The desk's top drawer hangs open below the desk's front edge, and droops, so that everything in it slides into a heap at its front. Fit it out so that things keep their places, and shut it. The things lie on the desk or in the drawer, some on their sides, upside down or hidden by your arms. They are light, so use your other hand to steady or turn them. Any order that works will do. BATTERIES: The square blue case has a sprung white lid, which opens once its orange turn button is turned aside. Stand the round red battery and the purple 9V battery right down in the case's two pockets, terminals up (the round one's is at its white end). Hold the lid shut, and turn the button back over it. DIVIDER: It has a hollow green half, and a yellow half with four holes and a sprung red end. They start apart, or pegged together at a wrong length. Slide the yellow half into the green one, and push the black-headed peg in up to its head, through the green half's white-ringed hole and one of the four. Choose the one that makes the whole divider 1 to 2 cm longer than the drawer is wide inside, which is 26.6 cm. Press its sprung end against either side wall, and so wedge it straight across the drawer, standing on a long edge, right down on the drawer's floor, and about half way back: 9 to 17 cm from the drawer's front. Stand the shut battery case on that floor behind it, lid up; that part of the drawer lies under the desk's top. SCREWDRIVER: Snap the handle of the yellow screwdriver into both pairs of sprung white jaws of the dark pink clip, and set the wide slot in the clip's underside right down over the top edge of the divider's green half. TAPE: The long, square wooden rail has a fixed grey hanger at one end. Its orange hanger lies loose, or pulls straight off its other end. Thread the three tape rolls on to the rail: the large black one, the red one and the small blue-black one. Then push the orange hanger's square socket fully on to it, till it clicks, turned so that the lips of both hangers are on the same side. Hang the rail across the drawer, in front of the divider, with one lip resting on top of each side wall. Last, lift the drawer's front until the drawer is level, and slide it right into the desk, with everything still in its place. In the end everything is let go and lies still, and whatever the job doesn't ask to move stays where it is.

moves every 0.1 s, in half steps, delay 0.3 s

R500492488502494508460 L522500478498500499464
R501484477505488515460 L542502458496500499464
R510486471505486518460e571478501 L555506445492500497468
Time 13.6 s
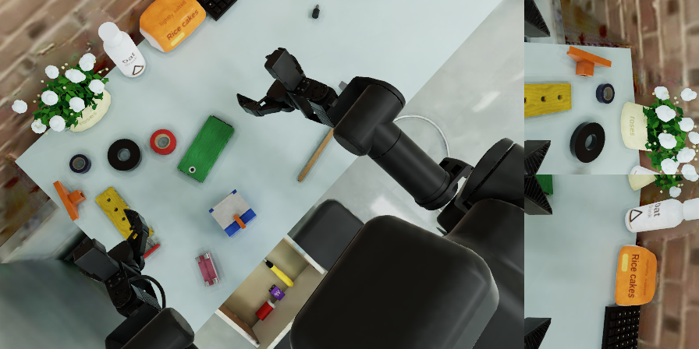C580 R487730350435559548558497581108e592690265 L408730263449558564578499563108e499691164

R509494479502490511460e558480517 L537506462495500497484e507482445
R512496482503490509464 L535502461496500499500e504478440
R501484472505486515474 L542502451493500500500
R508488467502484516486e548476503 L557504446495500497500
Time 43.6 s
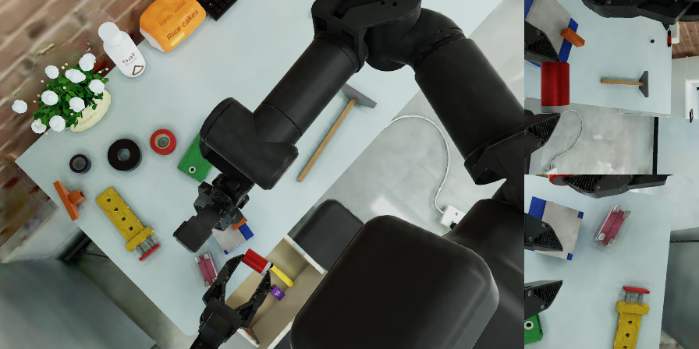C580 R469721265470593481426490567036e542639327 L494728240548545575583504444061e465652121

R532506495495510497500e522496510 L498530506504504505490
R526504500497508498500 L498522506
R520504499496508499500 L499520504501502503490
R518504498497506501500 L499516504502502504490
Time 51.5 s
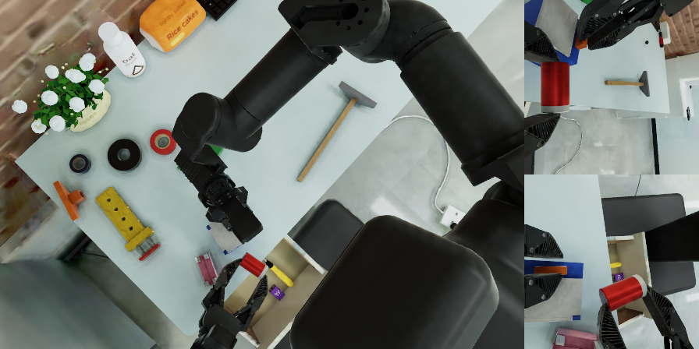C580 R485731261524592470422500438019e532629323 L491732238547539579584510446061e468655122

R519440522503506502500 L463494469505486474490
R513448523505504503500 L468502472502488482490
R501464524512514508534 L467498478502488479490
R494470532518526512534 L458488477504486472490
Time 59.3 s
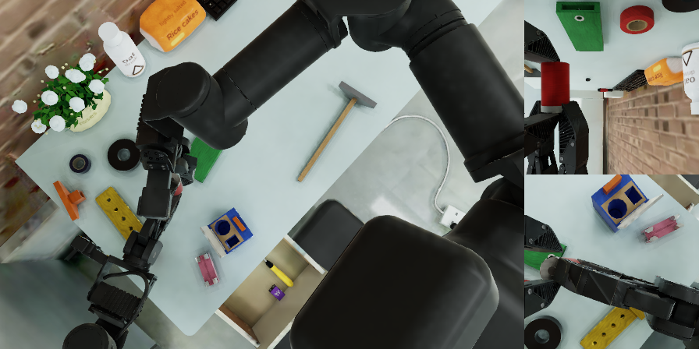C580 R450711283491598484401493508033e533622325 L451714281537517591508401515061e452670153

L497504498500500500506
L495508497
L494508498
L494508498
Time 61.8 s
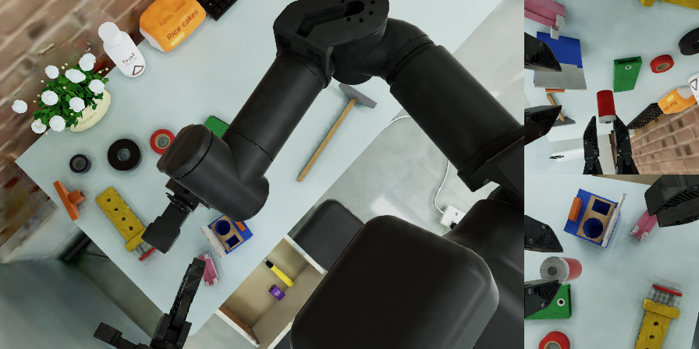C580 R465714275493600498417495555033e526632318 L465716240525543586536413533042e442623130

R513494477502522497490 L538530434486500515500
R506496487501516498490e484478487 L526522453490500512500
R511498483499514497490e488470492 L526532457488500511500
R519498479502518497490 L527544455485500516500
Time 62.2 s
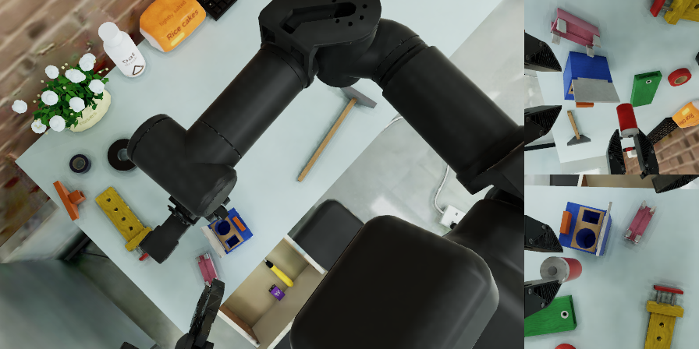C580 R468713271494600500425496566033e522627315 L473721229522553582544419540042e438616135

R521500471501522496490 L534552448483498515500
R514500483502514497490 L523536462489498509500
R511518491502510497490e493476493 L519546472487498508500
R512536486499512497490e494492494 L519560474484500513500
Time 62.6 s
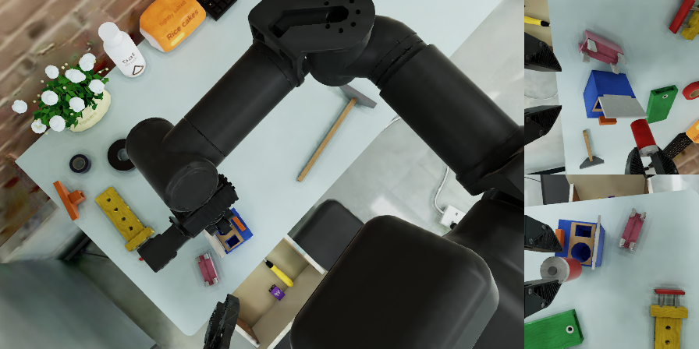C580 R472713265497600500434498575033e519623313 L480727221517562577551428547042e440620132

R519544486499512497490 L523568472484500513500
R513532487501508498490 L510548481489500509500
R511516491 L507550486489498509500
R503504495 L508564488487500513500
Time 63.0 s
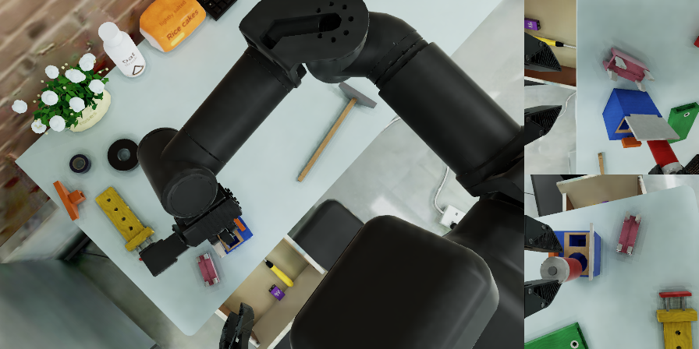C580 R474717262499600500441499581033e518620312 L486737215512570571556436553042e448627125

R501500498 L513574487485500512500
L503554492489500509500
L504554491489498509500
L508566488487500513500
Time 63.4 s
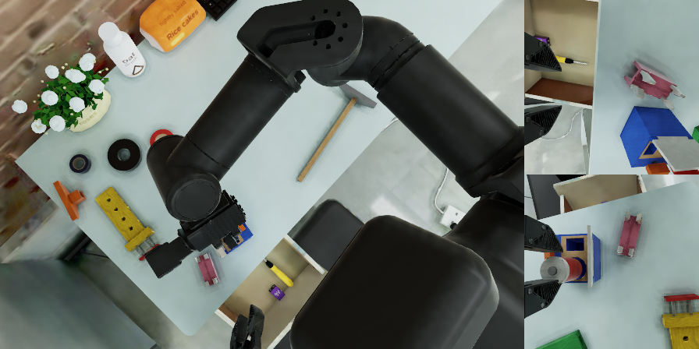C580 R475720261499600500443499582033e517622311 L490748212508576564560445558042e460637119

L516574487485500512500
L507554490490498508500
L507554490488498507500
L509568487485500512500
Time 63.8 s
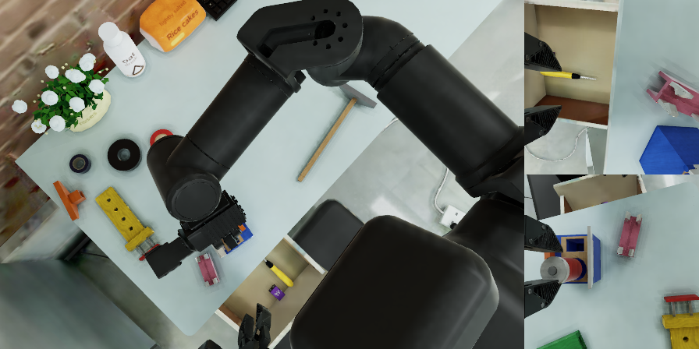C580 R476720261499600500443499582033e517622311 L493760211503582558563454562042e470647117

L515574488485500512500
L509554487488500507500
L508554488487500508500
L507566486485500512500
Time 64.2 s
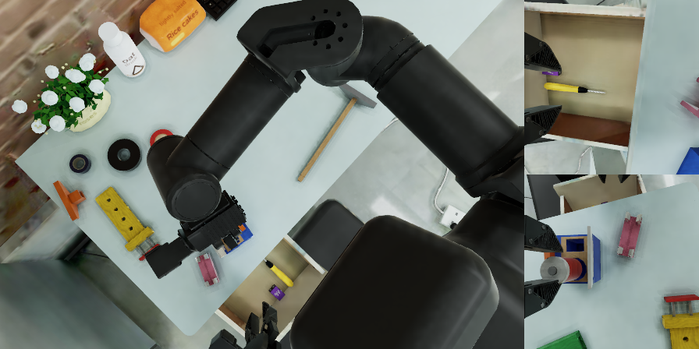C580 R476720261499600500443499582033e517622311 L496772210498586551565462566042e479656118

L519574486485500509500
L509554487487500508500
L508554491487500508500
L511566491485502509500
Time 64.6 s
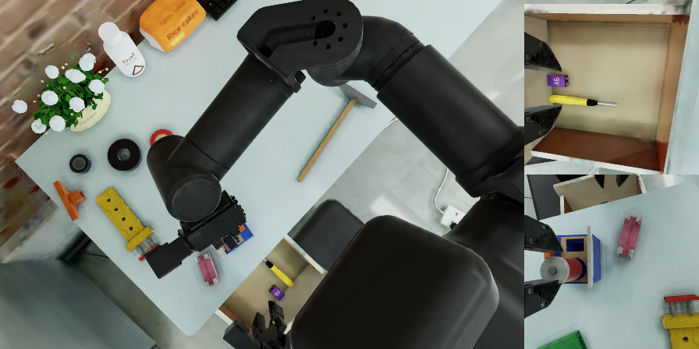C580 R476720260499600500443499582033e517622311 L500783208494590543567472569042e487665123

L515576491483502508500
L507554493487500506500
L508554496486500503500e532530538
L510566499483500503500e535538552
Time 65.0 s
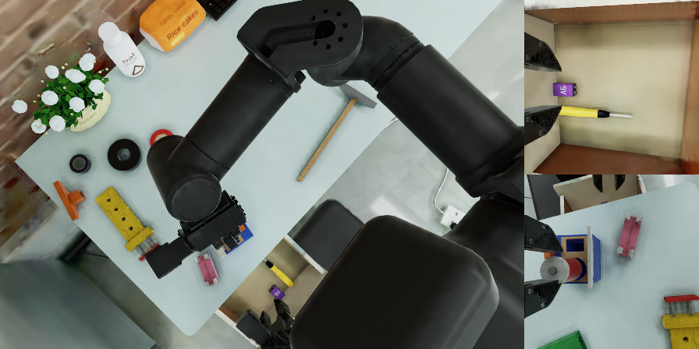C580 R476720260499600500443499582033e517622311 L504795208490593535568481571042e494673129

L512570503482500502500
L503552499485500505500
L501542503487500501500
L503540502488500500500
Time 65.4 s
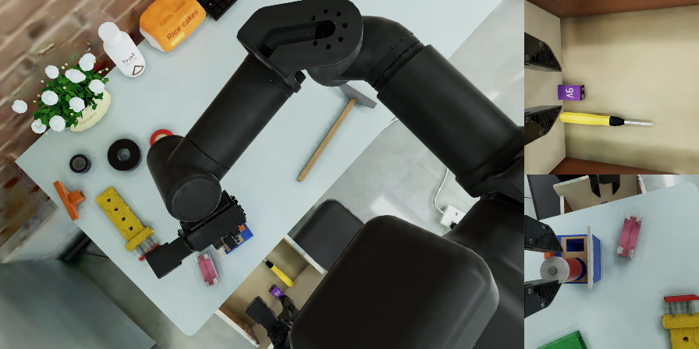C580 R476720260499600500443499582033e517622311 L508807208489596525568489572042e501680138

L500536507488500500500
L499532502490502501500
L497526501493500500500
L498520496493500500500
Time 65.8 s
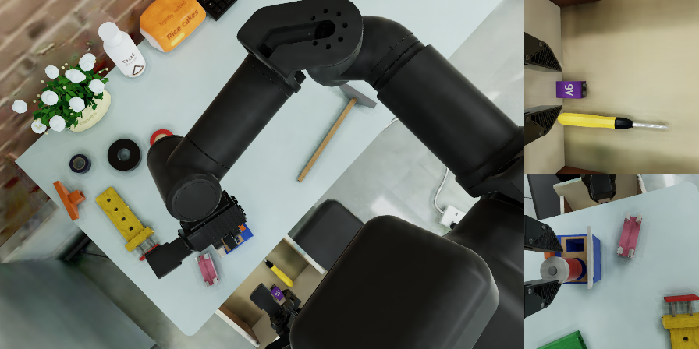C580 R476720260499600500443499582033e517622311 L510815211490598518568494573042e503685147

L498518496493500500500
L495518497494500501500
L495516497494500501500
L498516496494500501500
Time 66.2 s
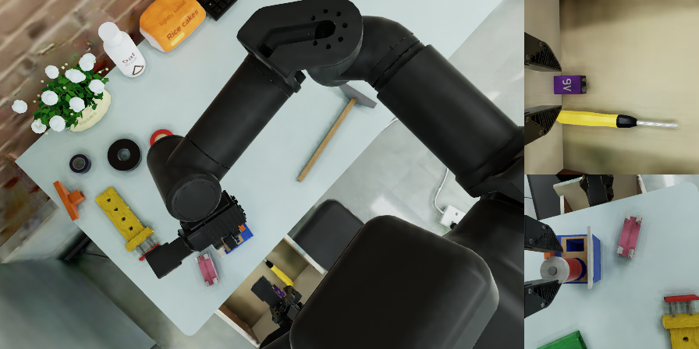C580 R476720260499600500443499582033e517622311 L511820212491599513568496573042e504688154

L496512495
L494508491
L492506490e489502502
L493504493e489502502
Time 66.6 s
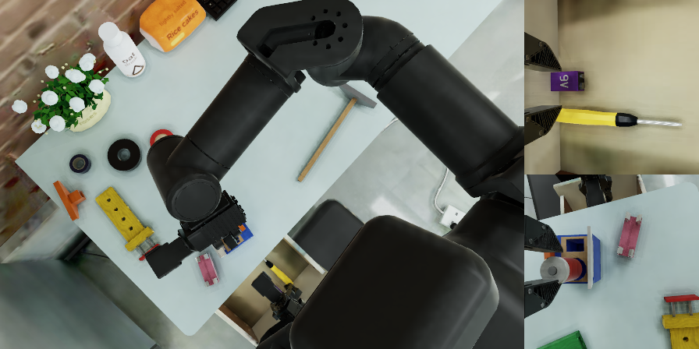C580 R476720260499600500443499582033e517622311 L512822213492599511568497573042e505689158

L491504489
L492504487
L492504487
L492504487
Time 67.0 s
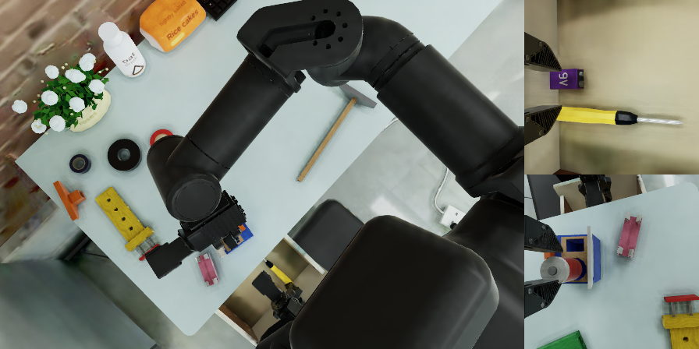C580 R476720260499600500443499582033e517622311 L512822214492599511568497573042e504689159

L492504487
L494502491
L498500496
hold
hold
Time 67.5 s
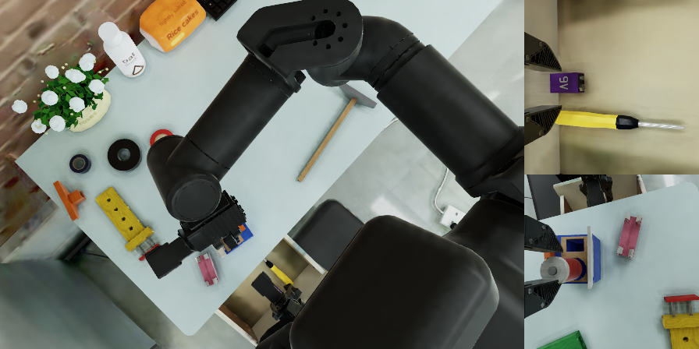C580 R476720260499600500443499582033e517622311 L511823213492599510568498573042e503689158

hold
R497508501500500500509
R497514501
R500512500
R500508500
R499506502
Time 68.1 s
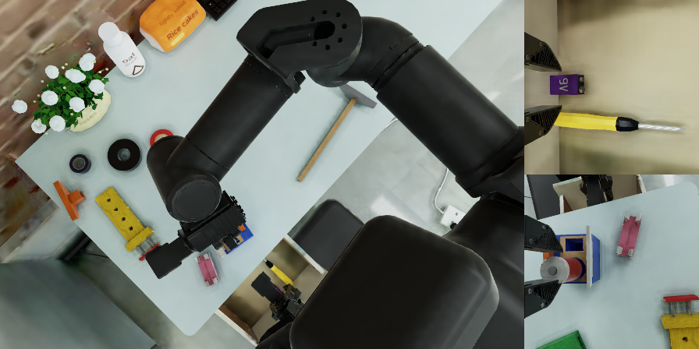C580 R475721260499600500443499582033e517622311 L511823212491599510568499573042e503689158

R499508502
R499510502
R500512500e505518503
R500514500e505520503
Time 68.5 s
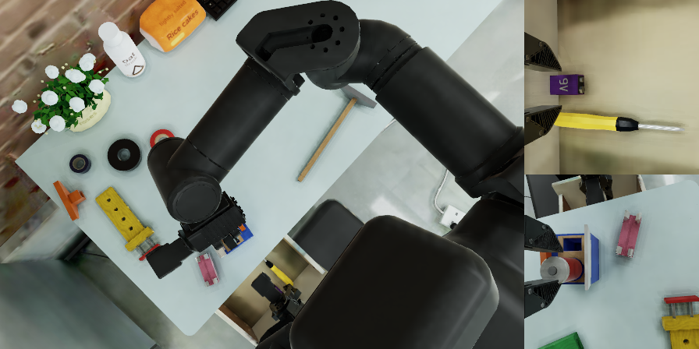C580 R475722260499600500443499582033e517624311 L511823212491599510568499573042e503689158

R500508500
hold
hold
hold
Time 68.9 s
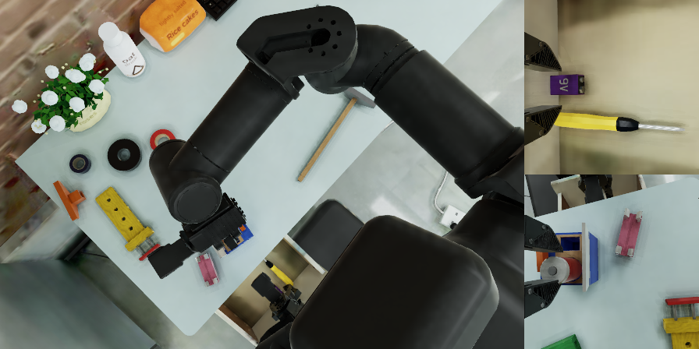C580 R475725260499600500443499582033e517626311 L511823212491599510568499573042e503689158

R499516502
R499528502
R503530499
R504518498
R502516497
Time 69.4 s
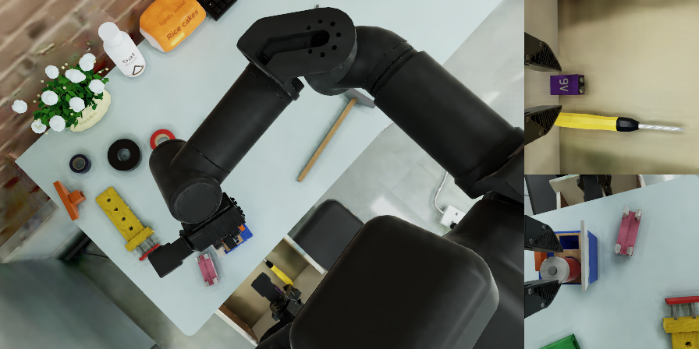C580 R475726261499600500443499582033e517627310 L511823212491599510568499573042e503689158

R500518500
R503518499
R503516499
R501516498
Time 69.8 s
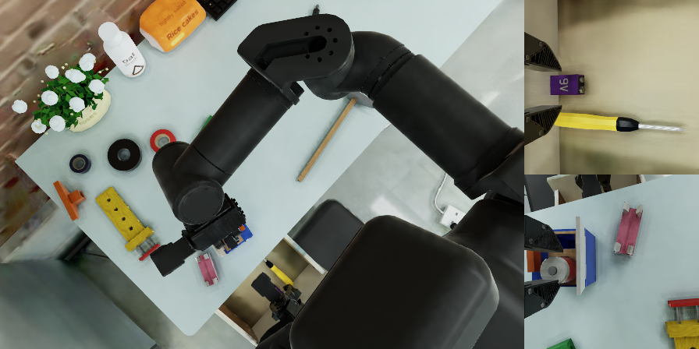C580 R475730261499600500443499582033e518630310 L511823212491599510568499573042e503689158

R501518498
R501512498e504516501
R501506498497500501514e506512502
R499502497497502501509
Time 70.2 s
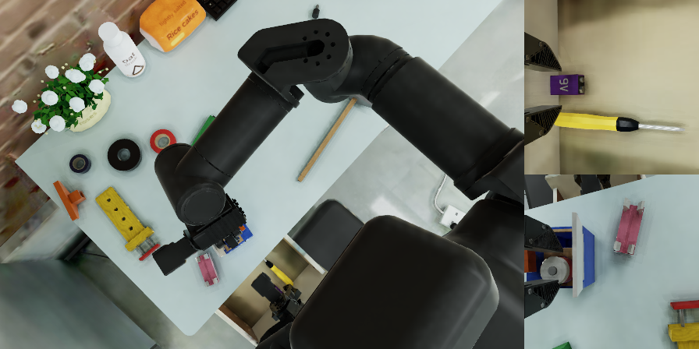C580 R475733261499600500443499582033e518632310 L511823212491599510568499573042e503689158

R500500500500502500506
hold
hold
hold
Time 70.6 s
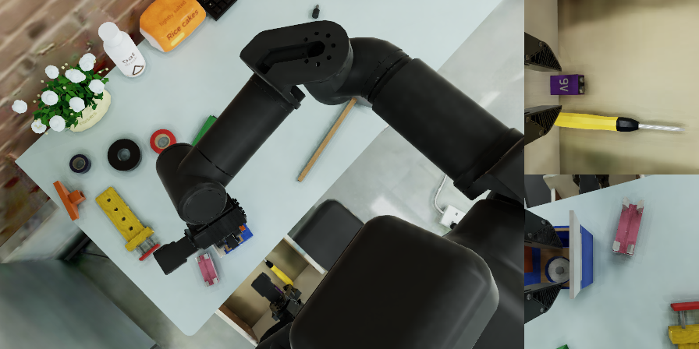C580 R475734261499600499443500583041e518634310 L511823212491599510568499573042e503689158

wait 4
L494510498
L491518496497500501500
L491514499
L493512507
L495514504
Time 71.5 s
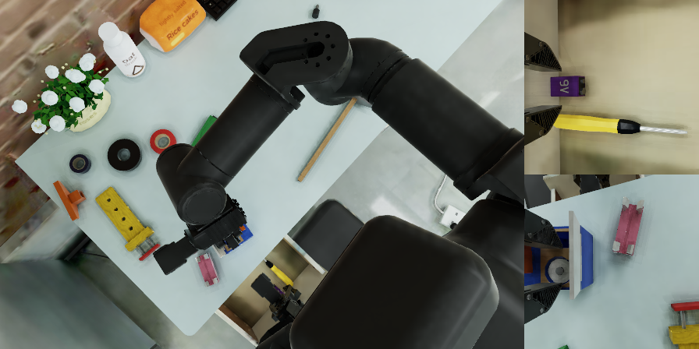C580 R475734260499600500444500583042e518634310 L511824211491599509568499573042e503690159

L497512505
L497512505
L496514507
L497512505e487506520
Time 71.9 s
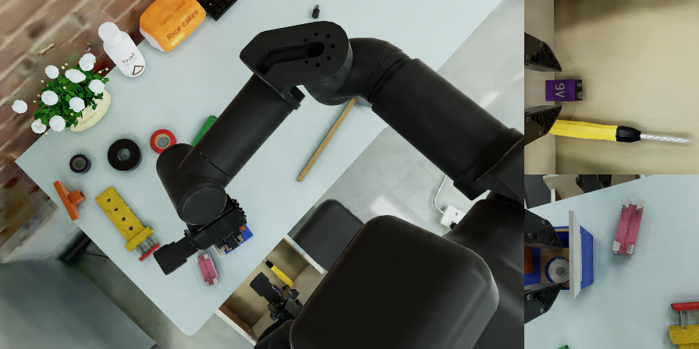C580 R475734260499600500444500583042e518634310 L510827211491599508568500573042e503690162

L498506506500500500460e487504513
L495502504500502500460
L496502502500500500469
L496502502500500500475
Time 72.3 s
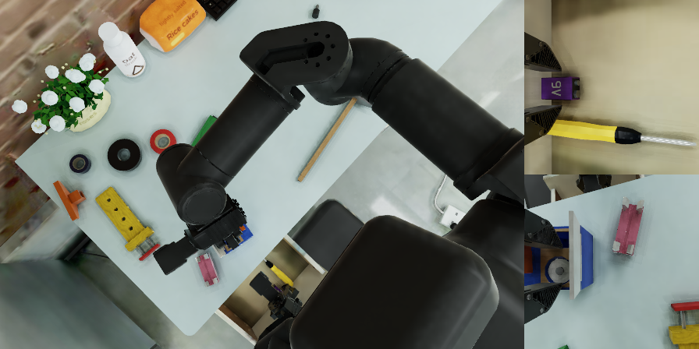C580 R475734260499600500444500583042e518634310 L510829212491599509568500573037e503691165

L497502501500500500475
L497500501500500500475
L497500501
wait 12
R500468500 L501470498
R500436500 L503438495
R492418509501504503500 L501422491511508502490
R489416517499512504500 L496418492519518503490
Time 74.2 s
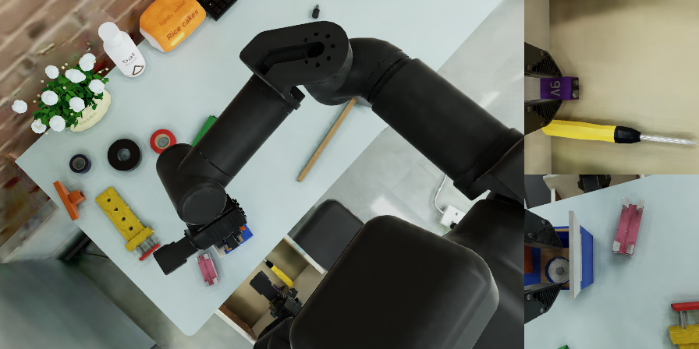C580 R476734260500600499444500583042e518633310 L509828212491599508568500573026e501691164

R483420530498526506495 L487426484524526504490
R477426538496536507495 L484432487526528505490
R473420552496536507500 L481436485526528505490
R472412558497536508500 L482436488528528504490
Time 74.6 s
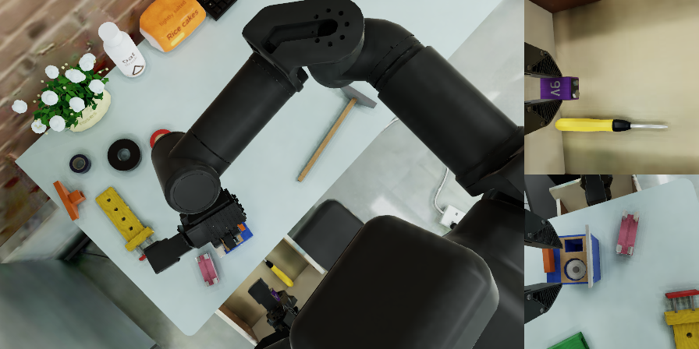C580 R475719261499600499450501586041e520624313 L507813211490598518574496567026e495685147

R465402563499534504500e531446523 L482432488528528504490
R467398565498530499500e518442509 L486428488526528505490
R468440553498526496500 L493426496525526502490
R473482545502522494500 L497426501526522500490
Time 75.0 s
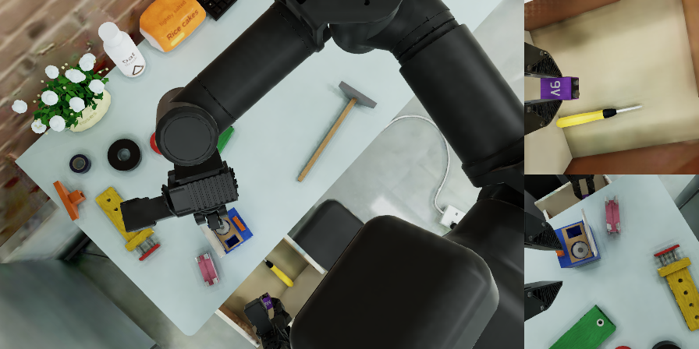C580 R471702271495600496474502596037e526613320 L501800209491592539587488548026e485675134

R490506527500514493500 L499444502519516500490e482462473
R494502513499506497500 L505446503516514498490
L507434512520514499490
L503426514522514500490
